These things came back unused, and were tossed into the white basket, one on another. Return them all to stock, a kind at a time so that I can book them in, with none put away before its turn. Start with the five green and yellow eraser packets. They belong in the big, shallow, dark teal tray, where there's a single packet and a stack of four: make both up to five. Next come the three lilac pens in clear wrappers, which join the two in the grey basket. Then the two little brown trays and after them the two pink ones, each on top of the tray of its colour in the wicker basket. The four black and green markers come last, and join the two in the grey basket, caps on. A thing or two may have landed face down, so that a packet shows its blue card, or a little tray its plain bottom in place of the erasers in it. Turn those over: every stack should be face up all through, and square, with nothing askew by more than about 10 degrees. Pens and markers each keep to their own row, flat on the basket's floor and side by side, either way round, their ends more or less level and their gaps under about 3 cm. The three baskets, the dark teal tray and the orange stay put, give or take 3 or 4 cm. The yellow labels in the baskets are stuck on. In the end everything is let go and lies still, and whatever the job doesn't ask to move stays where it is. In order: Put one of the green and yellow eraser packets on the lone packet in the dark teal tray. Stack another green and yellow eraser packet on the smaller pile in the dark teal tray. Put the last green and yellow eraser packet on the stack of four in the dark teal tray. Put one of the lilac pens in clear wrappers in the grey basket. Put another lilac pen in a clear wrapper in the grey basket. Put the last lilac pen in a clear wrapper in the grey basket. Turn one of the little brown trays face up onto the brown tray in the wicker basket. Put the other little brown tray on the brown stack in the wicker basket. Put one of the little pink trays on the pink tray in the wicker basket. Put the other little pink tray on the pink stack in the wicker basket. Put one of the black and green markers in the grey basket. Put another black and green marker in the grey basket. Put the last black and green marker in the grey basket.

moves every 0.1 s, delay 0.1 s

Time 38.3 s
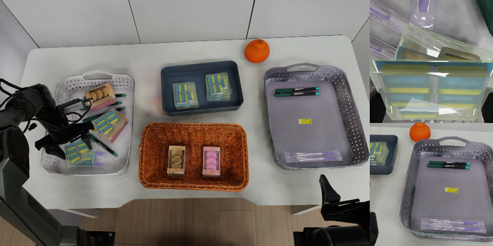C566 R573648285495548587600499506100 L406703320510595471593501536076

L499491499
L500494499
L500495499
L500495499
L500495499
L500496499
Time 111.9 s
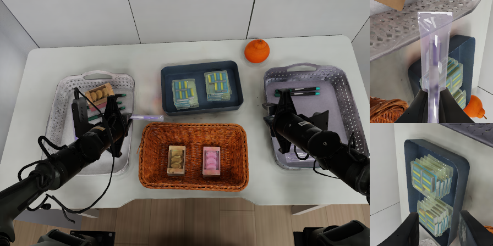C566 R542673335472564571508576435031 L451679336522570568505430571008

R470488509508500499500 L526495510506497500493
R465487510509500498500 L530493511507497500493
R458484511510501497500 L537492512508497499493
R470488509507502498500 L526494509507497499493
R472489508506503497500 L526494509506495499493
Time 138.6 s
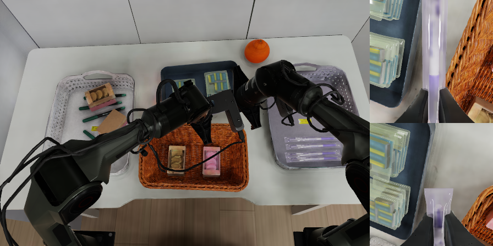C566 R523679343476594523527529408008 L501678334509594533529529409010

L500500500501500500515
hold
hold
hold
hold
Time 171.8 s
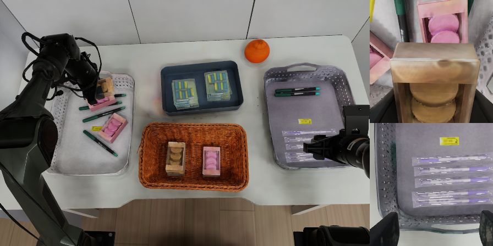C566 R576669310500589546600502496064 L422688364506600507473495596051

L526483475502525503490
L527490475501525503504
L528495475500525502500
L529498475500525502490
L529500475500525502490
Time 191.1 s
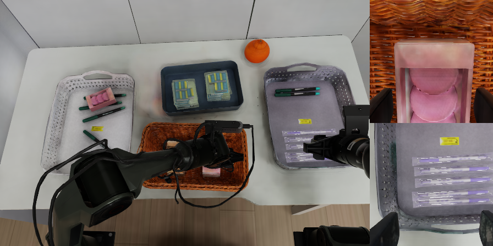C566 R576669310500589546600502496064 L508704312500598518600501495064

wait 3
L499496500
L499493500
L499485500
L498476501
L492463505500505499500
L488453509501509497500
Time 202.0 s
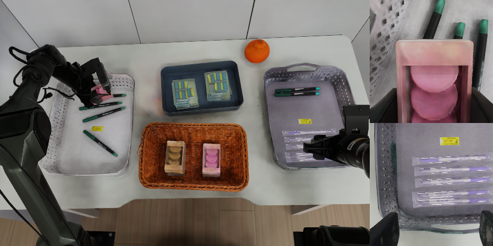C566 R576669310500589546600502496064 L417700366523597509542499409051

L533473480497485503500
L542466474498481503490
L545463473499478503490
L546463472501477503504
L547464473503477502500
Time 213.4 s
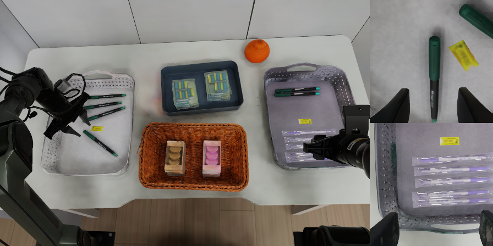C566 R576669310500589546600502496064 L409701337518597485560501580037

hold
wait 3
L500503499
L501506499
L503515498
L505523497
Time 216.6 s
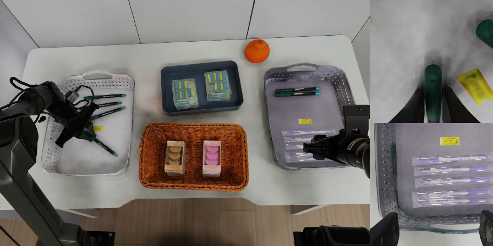C566 R576669310500589546600502496064 L411714335519597484560501580014

L500471500
L499474501
L498483502
L498488502
L498491502
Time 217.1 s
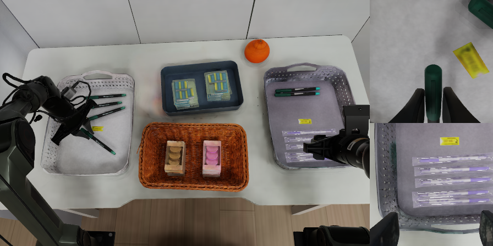C566 R576669310500589546600502496064 L411707335520597484560501580014

L498492501
L497492502
L497492502
L498494502
L498497501
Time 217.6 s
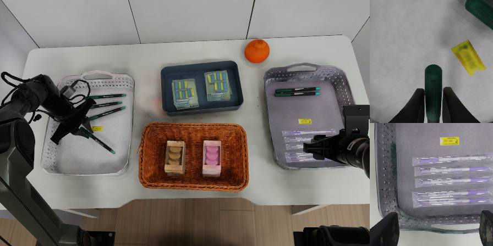C566 R576669310500589546600502496064 L411706335520597484560501580014

hold
hold
hold
hold
R495499504500500500468 L500496500502497500490
R490498508499500501468 L501493500503495500490
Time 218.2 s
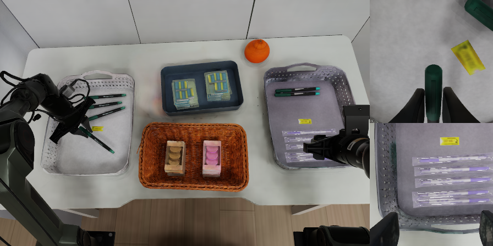C566 R575669310500589547600502496058 L411705335520597485560501580014

R479495517498502503482 L502487500506491500490
R473493523498503503500 L503484501508488499490
R474494521497503503500 L503485501509488498490
R474495520498505503500 L503485502509488498490
R471495521498505502500 L504484502510487498490
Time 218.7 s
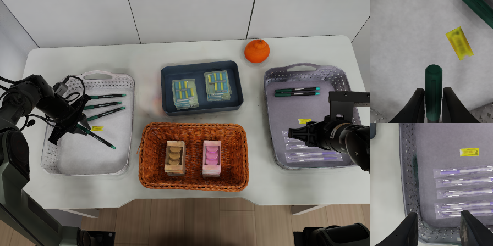C566 R566666317497589546599507493033 L412698335520598494551494586014

R469495523498507502500 L504483503510486498490
R468494524499509503500 L506483503511485497490
R468494525500510503500 L508483504511485497490
R469494524501511503500 L509484504511486497490
R469494524502512504500 L515485505511486496490
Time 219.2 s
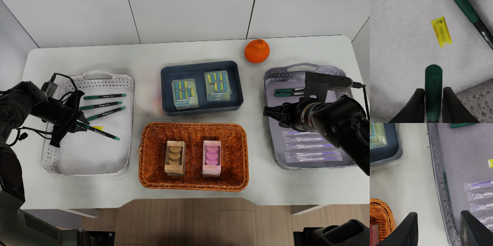C566 R554663326496589546598513484033 L414691335522597510537482591014

R468494525503513504500 L521486506511486494490
R471494523503513504500 L524488506510487494490
R472494523504513504500 L532490507510487492490
R473495522504514504500 L538492508509487491490
R474495520504513504500 L539494508509488491490
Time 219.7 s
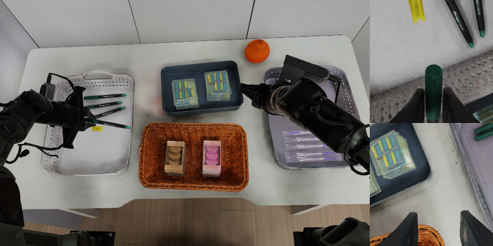C566 R539659337498586551591523466033 L423685337525593528518467593014

R476496519505512505500 L540494508508488490490
R477496518505512505500 L541495508507489490490
R477496519505512505500 L542495509507489489490
R484497514503508503500 L528497507505492492490
R487498511503507502500 L528497506504491492490
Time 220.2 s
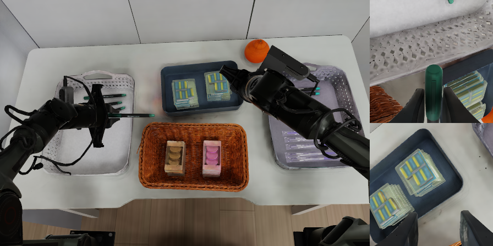C566 R528656345499582557582534453033 L440682339532586541501457590014

R487498511503508502500 L533496506504491492490
R484498513504509503500 L540495507504490490490
R489499510503506502500 L528497506503492492490
R493500506502504501500 L528497506502491492490
R495501505502503500500 L532498506502491491490
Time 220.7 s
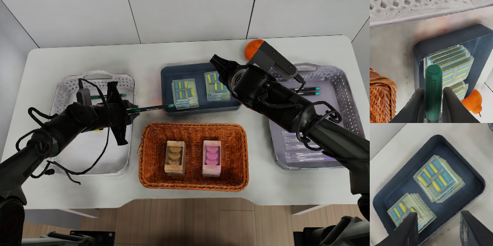C566 R522655350500580560574541446033 L454680341537579548488453587014

R495501505502503500500 L539498506501489490490
R496501504 L527502505500492493490
R498501502 L527502506500491492490
L532500508501491492490
L540497509501489490490
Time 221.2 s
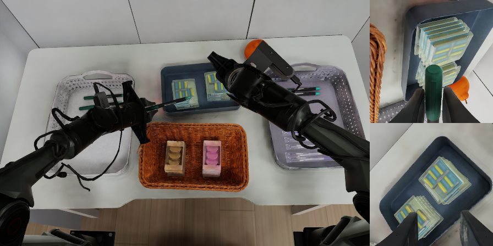C566 R521654351500579562571543445033 L468678342541574553474454585014

L528498508500491492490
L527499508500490492490
L531499509501490492490
L539498509501489491490
L527498508500490493490
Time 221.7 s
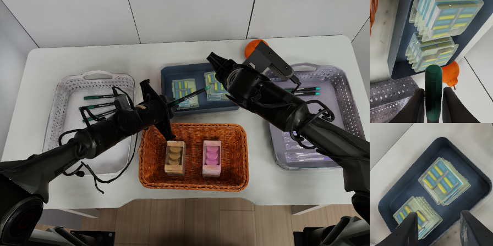C566 R521655351501578562572542445033 L483676344544568558459458581014

L527498508500489493490
L529498509499488493490
L533499508499488492490
L523501506499491495490
L518502505500492496490
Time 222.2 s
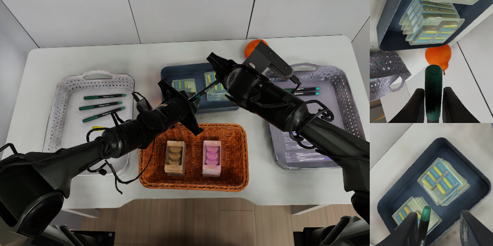C566 R521655351502578562572542445033 L496674346545563563444464575014

L516502505500492496490
L515502505499492495490
L513503505499492496490
L510503504499494497490
L508504504499494498490
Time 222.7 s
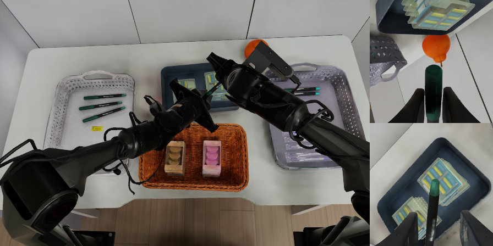C566 R521655351502578562572542445033 L505673347545559567435469570014

L505504503500495499490
L505505503500496499490
L505505503500495499490
L506504503500496499490
L505503503500497500490
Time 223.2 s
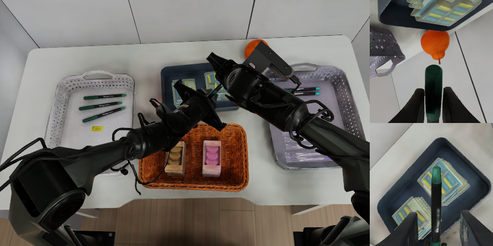C566 R521655351502578562572542445033 L508672347544558569431473567014

L501504503500497501490
L499505503500497501490
L498506502
L498506502
L498506502
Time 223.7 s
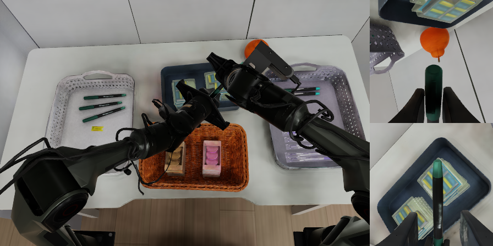C566 R521655351502578562572542445033 L509672348543557569429474566014

L498505502
L499503501
hold
hold
hold
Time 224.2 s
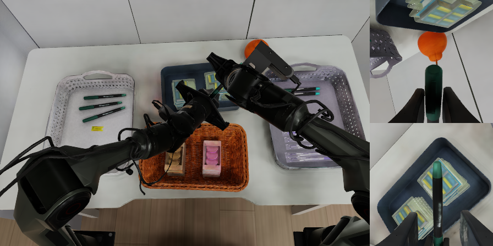C566 R521655351502578562572542445033 L509674348542558570429473565014

R499502501
R499504502
R497510504
R496514506
R495518508
R495519507
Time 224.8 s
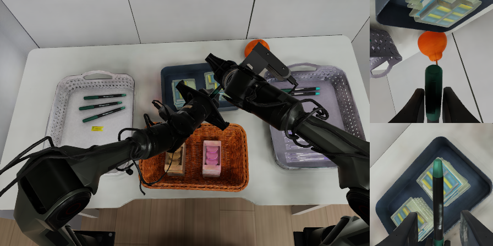C566 R520657352502579562572542445033 L509673348542558570429473565014

R497517506
R498514505
R499512504
R499512504
R499512504
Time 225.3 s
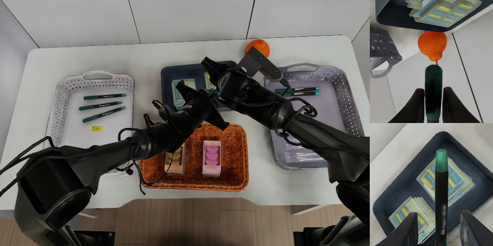C566 R518663354502578562572542445033 L509673348542558570429473565014

R500509503
R501509503
R501509503
R501507502
R502506502
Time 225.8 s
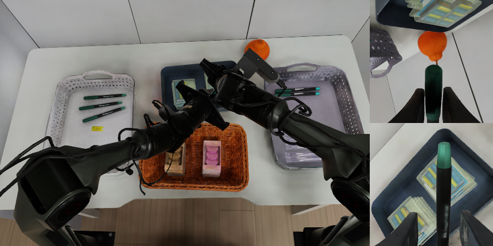C566 R517665355501578562572542445033 L509673348542558570429473565014

R503504501
R503503501
R503503501
R503503501
R503503501
R502502501
R501501500500499499472
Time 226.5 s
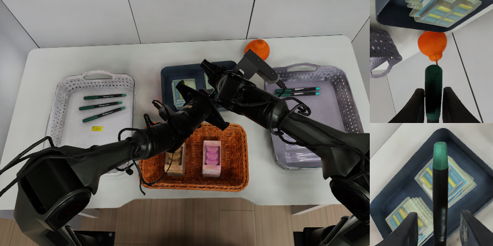C566 R517667355501578562572542445033 L509673348542558570429473565014

R500500500500499499472
R500500500500499500487
hold
hold
hold
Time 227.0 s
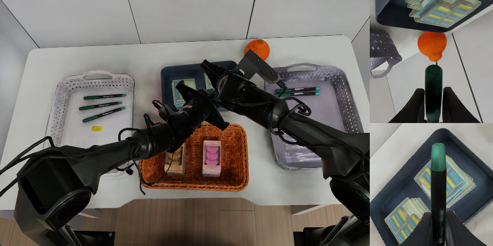C566 R517667355501578562573542446010 L509674348541558570429473565014

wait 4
L500499500500501500520
L500499500500501500520
L500499500500501500514
hold
hold
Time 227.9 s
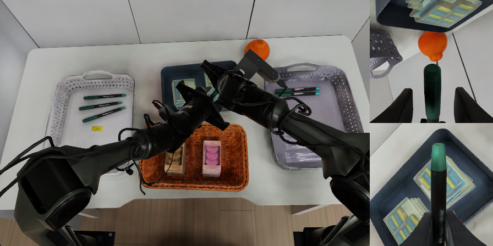C566 R518667355501578562574541446009 L509674348542558570429472565032

hold
hold
R504499501499502500491 L496498497
R508499503 L493497493
R522504505495505501491 L484498490499500501500
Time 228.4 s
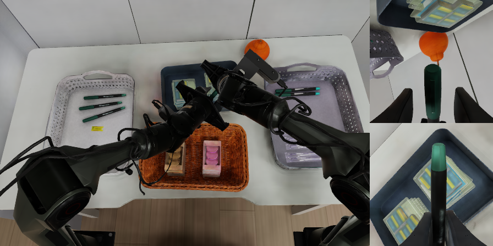C566 R518667356501579562573541446009 L508674348542558570430472565032

R533509506492508501491 L477500488499501502500
R532509505492507501491 L478501489
R534510503492508502491 L473504494498502503500
R537511502491509503491 L468507499496503503500
R542513502490511504491 L463510501496505505500
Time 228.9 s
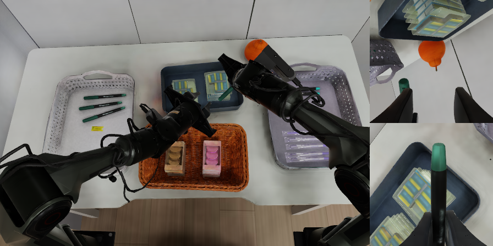C566 R530671358505584554566538435009 L500674344542560568432471568032

R531510500492508503491 L472508501497504504500
R531509499493509503491 L471509501497504505505
R535509500493510504491 L468511501496504505505
R540510500492511505491 L462513502494504506500
R531507499494509504491 L471510502495503504500
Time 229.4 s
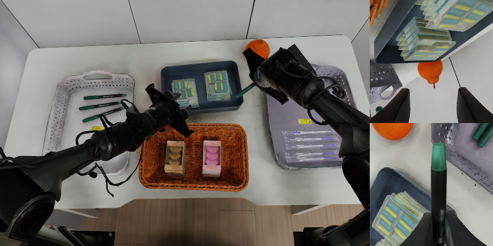C566 R545675360507589545553535423009 L486678345541567562438471573037

R530507499494509505491 L471510502495503505500
R533509500494510506491 L468510502494503506500
R539510501494511507491 L462513501492503506500
R529508500495508505491 L470510500493502505500
R527511500494508505491 L471509501494502505500
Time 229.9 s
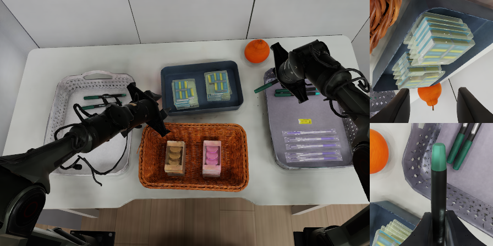C566 R560677362506592538538533414009 L471682346539574554444472578037

R529515500494509507491 L468508504494502504500
R534518502493511508491 L462509505493502505500
R526513502495508506491 L471507505495502504500
R521518503494507507491 L472510504494502504500
R520524502493507508491 L468513504492503505500
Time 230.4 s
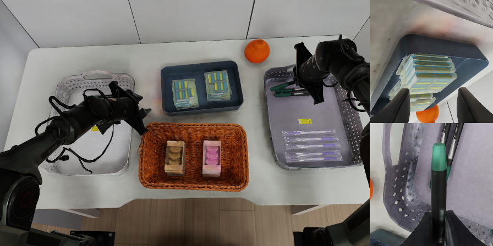C566 R571682362503595532524530408009 L458685347535580548447475581037

R522531502492508510491 L462516504490503506500
R517524501494506508491 L471512503493503505500
R513527501494505508491 L471513503492503505500
R511531502493505510491 L468513503491503505500
R513538503492506511491 L462515504490504506500
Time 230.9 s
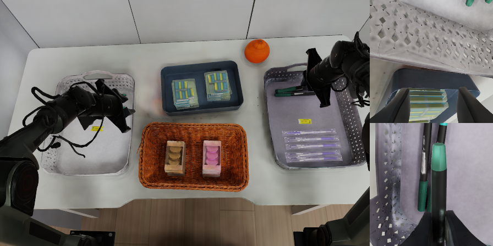C566 R580693363495597524511524404009 L444689349531587537452481586037

R510530501494505509491 L470512502492503505500
R506526501496503507491 L471513502492504505500
R504525502497502506491 L468513503491504505500
R505529502497503506491 L462515504489505506500
R504523502498502504491 L470512502491503505500
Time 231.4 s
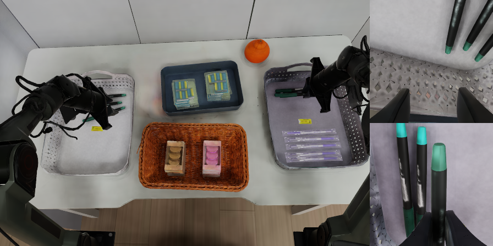C566 R584705362486598517503517402009 L430693351526593525458487590037

R502517503499502502491 L473511501491503505500
R500513504 L475511501492503504500
R500511504 L477510501492503504500
R500510503 L479510500493502503500
R499509502 L482508500494502503500
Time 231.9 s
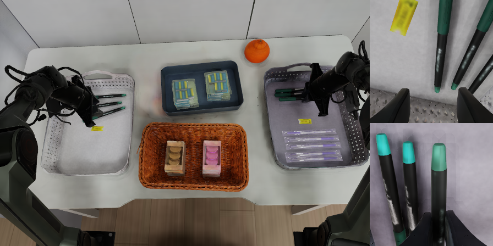C566 R585711363484598515501516401009 L419697351520597514463494593037

R499508502 L487507500495501502500
R499507501 L490506500496501502500
R499507500 L491506500497501501500
R499507500 L491506500497501501500
R499507500 L491505501497501501500
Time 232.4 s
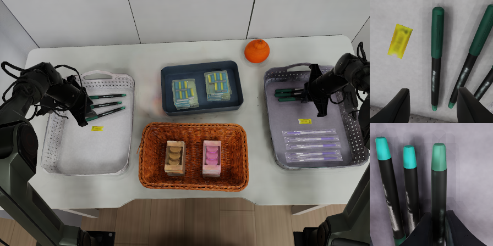C566 R585713363484597516501516401009 L413699352517598509466498594037

R499507499 L492505501496501501500
R499506499 L494505500497500501500
R499505499 L497504500
R499505498 L499504500
R498505498 L500503500
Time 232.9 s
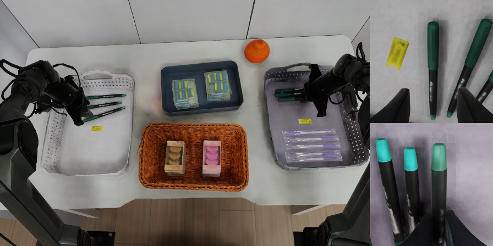C566 R585714364484597516501517401009 L411699352516599506467500594037

R498505498 L500503500
R499504498 L500503500
R499502499 L500503500
hold
hold
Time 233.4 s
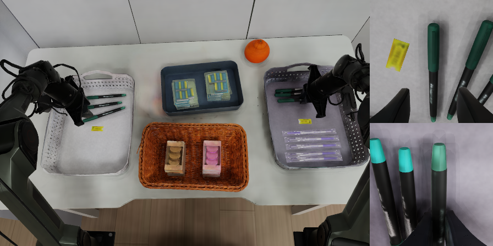C566 R585715363483597516501516401009 L411700352516599505467500594037

hold
hold
R500500500500500501514 L501503500
R500500500500500501507 L501506500
R500497500 L502515501
R500494500 L503522502
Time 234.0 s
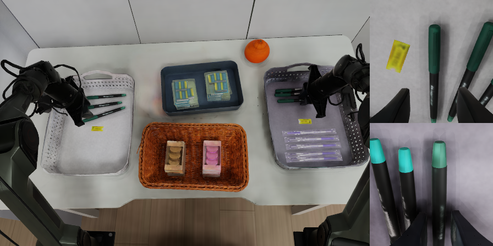C566 R585715363483597516500516401017 L411701352516599504467501594037

R500486500 L503527501
R501478500 L503528501
R502466500 L503525501
R503457501 L504521501
R505452500 L504515501
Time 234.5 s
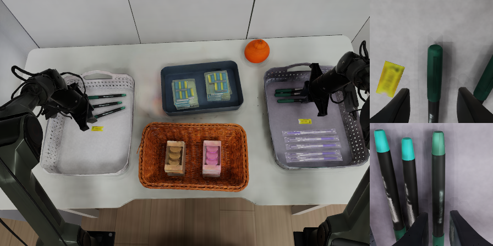C566 R584710363482597515500516401016 L410711352515599504466502594037

R506453498 L504510501
R506465498 L504506501
R505473498 L504504500
R505477498 L504503500
R504482499 L504502499
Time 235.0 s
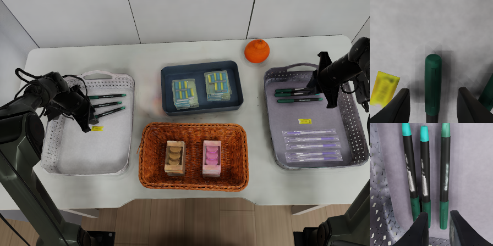C566 R585697362481597516500516401016 L410714352515599504466501594037

R504487500 L504502499
R503491500 L504502499
R503492500 L503501500
R503492500 L502501501
R503493500 L501500501
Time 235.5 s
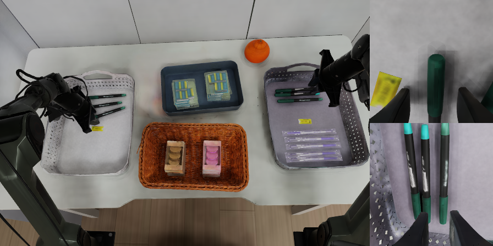C566 R586694362481597516500516401016 L411714352516599504466501594037

R503494501 L501500500500500500471
R502496501 L500500500500500500471
R501498501 L500500500500500500484
L500500500500500500495
L500500500500500500495
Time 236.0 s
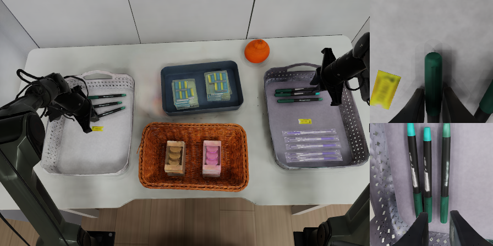C566 R586693362482597516500516401016 L411714352516599505466501594014

L500500500500500500495
L500496500
L500492500
L500486500
L500482500
L500480501
L499481502
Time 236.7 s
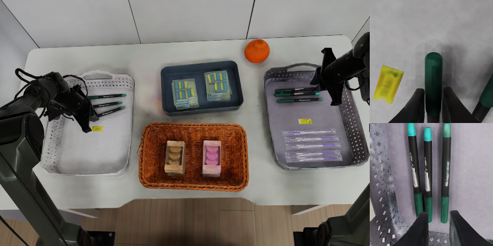C566 R586693362482597516500517401016 L411713352516599504467501594014

L499483502
L498487502
L498487502
L498486502
L498484502
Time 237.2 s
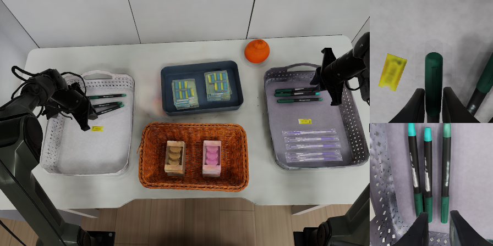C566 R586693362483597516500517401016 L412709352517599504466502594014

L498486502
L498489502
L498492501
L498493501
L498494502
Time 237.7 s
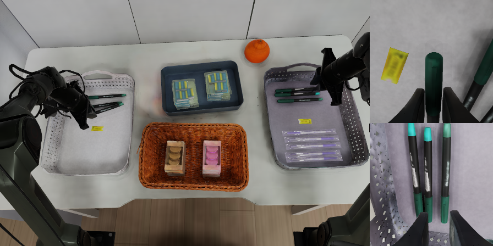C566 R586693362483597516500517401016 L412707352517599504466502594014

L499496501
L499498500
hold
hold
hold
R495498499502499501517 L501495500502500500490
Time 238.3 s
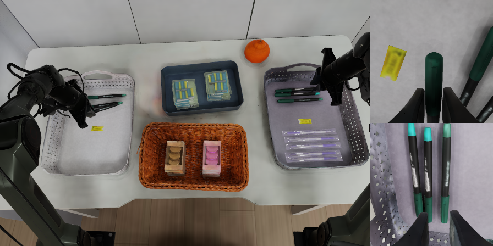C566 R586693362483597516500517401016 L411705352516599505466501594014

R490496499505499502517 L502490501505499499490
R478491498511500504508 L507478501512498498490
R468488498516500506500 L511470502518498497490
R460485499520500506500 L519467505522499497490
R456483500522500506500 L527468507524500497490
